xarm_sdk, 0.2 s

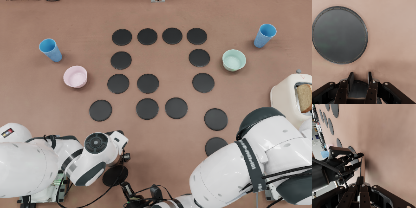R -65 171 71, 63 54 -56, -58 -15 -80, 4. L 22 204 11, -5 -2 -100, 18 -98 1, 36. Camera -90 17 1032, 36 1 -93, -1 -100 -2
right.set_servo_cartesian([-65.2, 171.5, 71.1, -125.0, 12.5, -58.0])
right.set_gripper_position(42)
left.set_servo_cartesian([22.3, 204.0, 11.1, 179.5, 3.0, 10.1])
left.set_gripper_position(346)

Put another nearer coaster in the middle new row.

right.set_servo_cartesian([-58.7, 171.6, 72.3, -124.8, 12.4, -58.1])
right.set_gripper_position(0)
left.set_servo_cartesian([25.7, 204.5, 16.2, 180.3, 2.8, 10.1])
left.set_gripper_position(344)
